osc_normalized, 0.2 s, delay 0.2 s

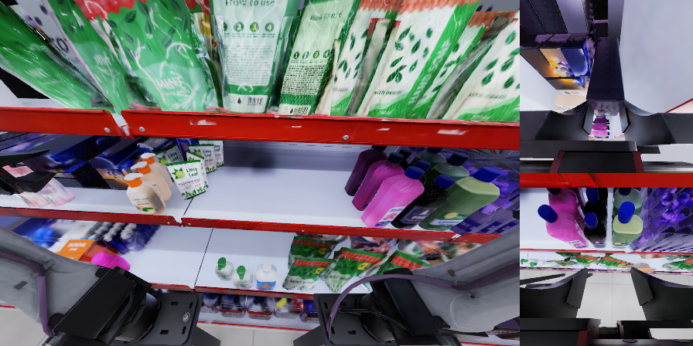R 103 -513 213, 83 0 -56, -1 -100 -1, 87. L 265 549 205, 99 -11 1, -1 -3 100, 45. Camera -55 4 417, 79 -1 -61, 0 -100 1

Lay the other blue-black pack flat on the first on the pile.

[0.000, 0.000, 0.000, 0.000, 0.000, 0.000, -1.00, 0.036, 0.005, -0.003, -0.004, -0.006, -0.013, 1.00]
